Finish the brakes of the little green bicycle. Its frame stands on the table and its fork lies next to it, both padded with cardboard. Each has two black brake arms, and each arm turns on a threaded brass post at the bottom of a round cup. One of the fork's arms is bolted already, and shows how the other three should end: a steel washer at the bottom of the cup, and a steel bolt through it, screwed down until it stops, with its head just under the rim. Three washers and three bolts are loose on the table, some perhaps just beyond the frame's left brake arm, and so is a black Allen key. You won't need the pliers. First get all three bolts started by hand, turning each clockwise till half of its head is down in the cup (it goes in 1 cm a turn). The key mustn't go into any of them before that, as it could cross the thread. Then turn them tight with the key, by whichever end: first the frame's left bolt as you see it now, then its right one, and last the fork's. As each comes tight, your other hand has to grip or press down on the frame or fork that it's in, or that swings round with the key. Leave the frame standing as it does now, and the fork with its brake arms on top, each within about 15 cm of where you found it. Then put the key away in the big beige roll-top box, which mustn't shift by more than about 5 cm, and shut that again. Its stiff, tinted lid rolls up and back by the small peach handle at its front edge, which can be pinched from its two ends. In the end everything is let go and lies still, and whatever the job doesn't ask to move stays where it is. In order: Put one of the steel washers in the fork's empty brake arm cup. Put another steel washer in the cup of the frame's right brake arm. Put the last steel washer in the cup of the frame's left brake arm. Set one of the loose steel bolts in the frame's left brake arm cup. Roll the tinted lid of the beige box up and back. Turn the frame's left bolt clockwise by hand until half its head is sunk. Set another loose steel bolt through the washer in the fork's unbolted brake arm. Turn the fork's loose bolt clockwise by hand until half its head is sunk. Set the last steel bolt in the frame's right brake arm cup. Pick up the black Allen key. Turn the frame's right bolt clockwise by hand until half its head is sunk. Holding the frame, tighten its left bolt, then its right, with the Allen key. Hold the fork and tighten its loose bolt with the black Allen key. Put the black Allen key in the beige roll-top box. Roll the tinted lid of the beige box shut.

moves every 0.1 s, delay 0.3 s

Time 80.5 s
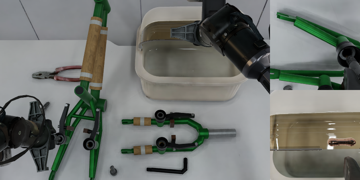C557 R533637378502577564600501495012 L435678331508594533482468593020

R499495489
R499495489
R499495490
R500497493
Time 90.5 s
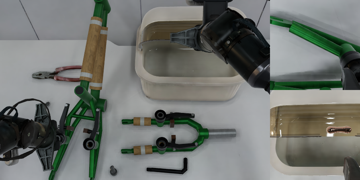C557 R532634373503577564600500495012 L435685334506594533483468593023

L500500499500500500495
L500500499500500500495
L500500499500500500508
hold
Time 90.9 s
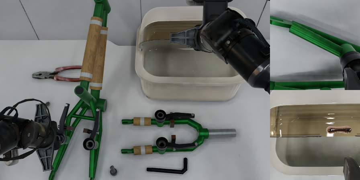C557 R532634373503577564600500495012 L435686334506594533483468593020

hold
hold
hold
hold
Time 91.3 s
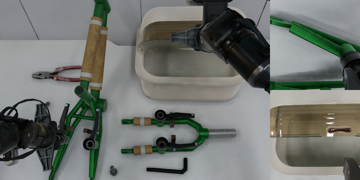C557 R532634373503577564600500495012 L435686334506594533483468593020

L500501500501521508500
L500501500502542516500
L500501500503558521500
L500501500503564523500
L500501500503565524500
L500502499503565524500
L500502499503565524500
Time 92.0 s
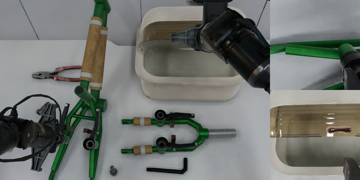C557 R532634373503577564600500495012 L435686334507594534531466589020

L500502499503565524500
L500502499503565524500
L499502499503565525500
L499501499503565525500
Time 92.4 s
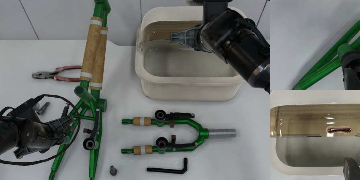C557 R532634373503577564600500495012 L435686334507594534589479540020

L499501499503565525500
L499501499503565525500
L499501500502566525500
L499501500502566525500
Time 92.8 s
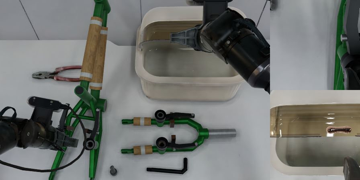C557 R532634373503577564600500495012 L435686334507594534591508460020

L500501500503566525500
L500501500503565525500
L499500501503566525500
L499501500503566525500
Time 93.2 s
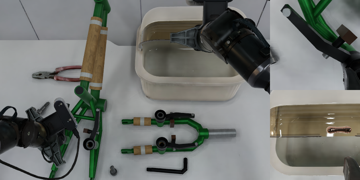C557 R532634373503577564600500495012 L435687334507594534536529411020

L499501500503567525500
L499500500502545517500
L499500500500523510500
L500500500499507504516
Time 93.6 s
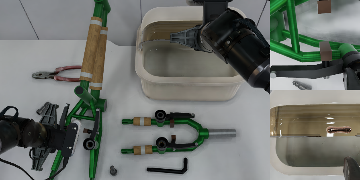C557 R532634373503577564600500495012 L435687334507594534468535412020

L499500500499503502516
L500500501499501501508
L501499502
hold
